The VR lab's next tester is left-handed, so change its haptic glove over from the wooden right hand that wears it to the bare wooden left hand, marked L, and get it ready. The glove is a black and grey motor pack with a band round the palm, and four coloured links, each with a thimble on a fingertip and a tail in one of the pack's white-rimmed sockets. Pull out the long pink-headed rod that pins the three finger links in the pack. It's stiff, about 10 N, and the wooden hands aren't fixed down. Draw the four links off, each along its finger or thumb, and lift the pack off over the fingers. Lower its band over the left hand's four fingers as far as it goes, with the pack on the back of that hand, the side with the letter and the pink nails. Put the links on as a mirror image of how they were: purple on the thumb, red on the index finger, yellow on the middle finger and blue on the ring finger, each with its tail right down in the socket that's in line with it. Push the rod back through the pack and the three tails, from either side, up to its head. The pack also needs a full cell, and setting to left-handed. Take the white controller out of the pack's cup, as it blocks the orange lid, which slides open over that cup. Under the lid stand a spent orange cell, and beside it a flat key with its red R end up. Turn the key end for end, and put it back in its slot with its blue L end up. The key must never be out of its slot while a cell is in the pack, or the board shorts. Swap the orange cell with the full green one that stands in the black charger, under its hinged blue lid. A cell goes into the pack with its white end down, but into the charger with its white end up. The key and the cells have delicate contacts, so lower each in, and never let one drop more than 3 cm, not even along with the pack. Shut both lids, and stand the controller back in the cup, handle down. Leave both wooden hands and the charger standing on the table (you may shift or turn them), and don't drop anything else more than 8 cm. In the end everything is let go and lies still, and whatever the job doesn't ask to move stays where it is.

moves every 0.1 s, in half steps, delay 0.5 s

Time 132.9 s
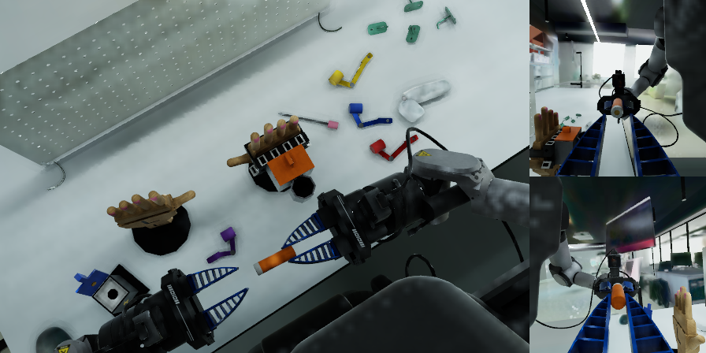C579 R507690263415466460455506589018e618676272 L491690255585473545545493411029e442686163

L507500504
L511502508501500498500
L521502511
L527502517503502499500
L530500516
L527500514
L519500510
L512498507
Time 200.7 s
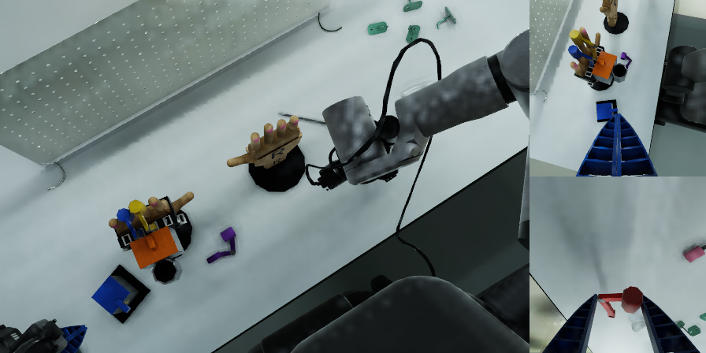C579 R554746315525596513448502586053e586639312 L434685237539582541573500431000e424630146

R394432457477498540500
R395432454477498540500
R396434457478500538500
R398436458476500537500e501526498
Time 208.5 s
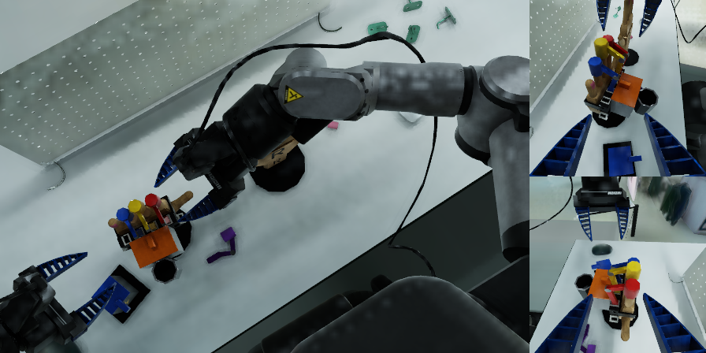C579 R464700286425547454447498585064e582656308 L432711261565556551565494424066e417653169

R605562537504524500500e589518420 L501510516498502508500e493480514
R601562549506520501500 L503502506e490478506
R599562557507520499500
R598564558507520499500
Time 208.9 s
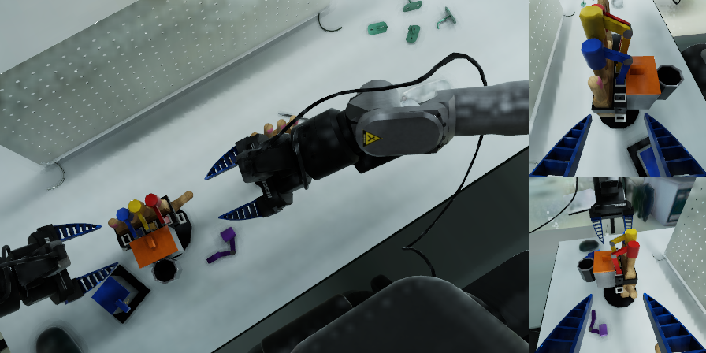C579 R484708287415545474470499595064e606654300 L431721271569563535544503410066e416662191

R592564562505520498500
R588564569504524497500
R575562580499526493500
R567562587495526488500 Le493484501
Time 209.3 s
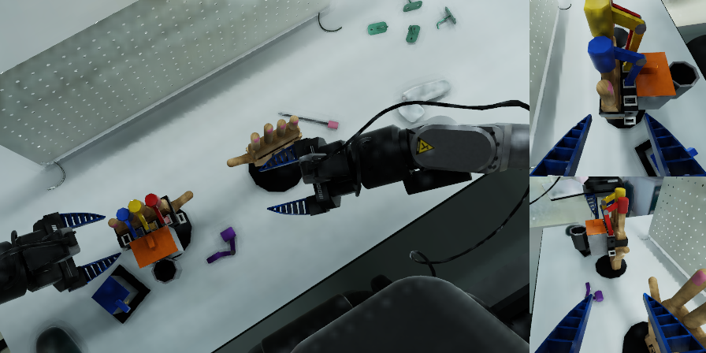C579 R504721296411545488483493598064e622657285 L431723273567566534543503410066e416660195

R558560596491526486500 Le493480501
R551558601490528485500
R543552595491526486500
R538546586493524487500
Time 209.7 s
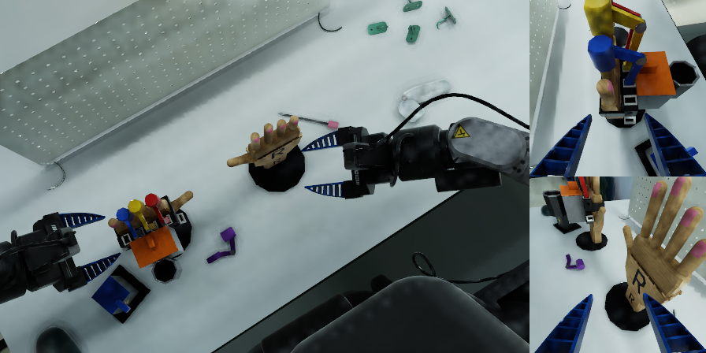C579 R522734309412548502497491600064e627662274 L431723273567566534543503410066e415659195

R525532563496516491500
R515520544498510495500
R504508522
R500500509 Le497490501
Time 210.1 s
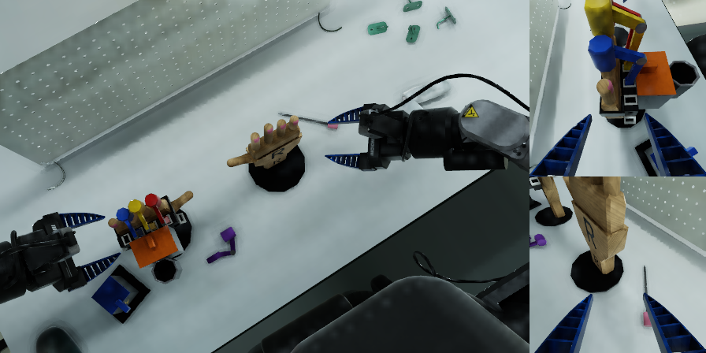C579 R533747327419557514515498599064e624665276 L431723273567566534543503410066e415657195

R496496503 Le497490501
R496496503
R498496504
R498498504
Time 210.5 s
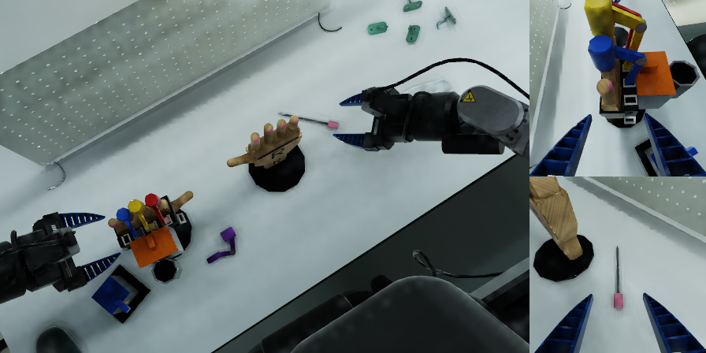C579 R538752336424562519523500597064e621666279 L431723273567566534543503410066e414657195

R498498504
R498498504
R498498504
R498496504
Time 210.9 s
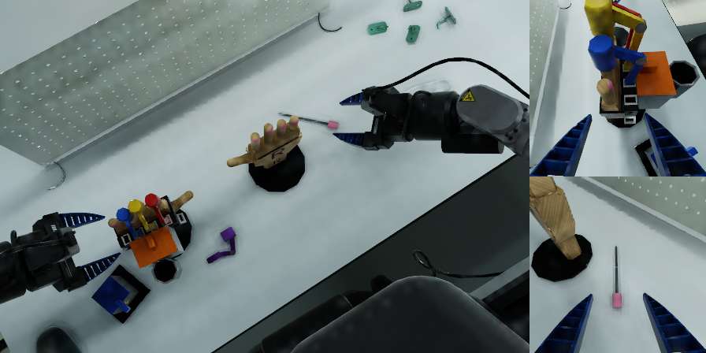C579 R538752336423561519524499597064e621666279 L431723273567566534543503410066e414656195

R500496504
R498498504
R498498504
R498498504
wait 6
L504504500
L508510502499500502500
L514516503496500503500
L519522503
L521520507499500502500
L520520504496500503500
L515514501
L511510501
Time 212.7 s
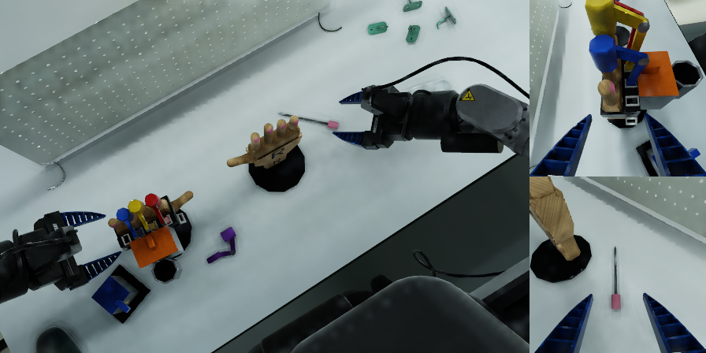C579 R537752336423561519524499597064e621666280 L431724274566567534543503410066e414656195

L505504503
L504502500
hold
hold
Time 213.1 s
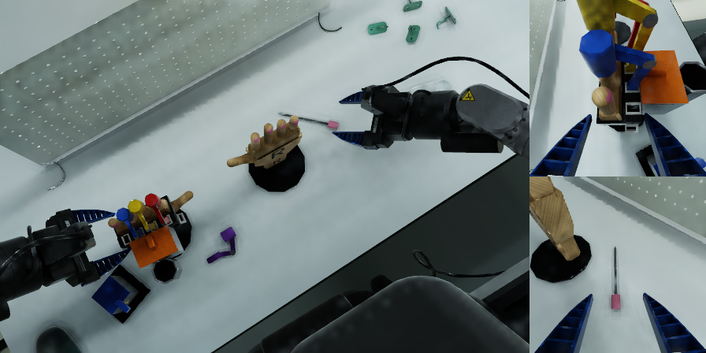C579 R537752336423561519524499597064e621666280 L435728275565568533543502410066e415657196

L501500498500500500492
L501500498500500500492
L501502498500500500484
L501502498500500500484
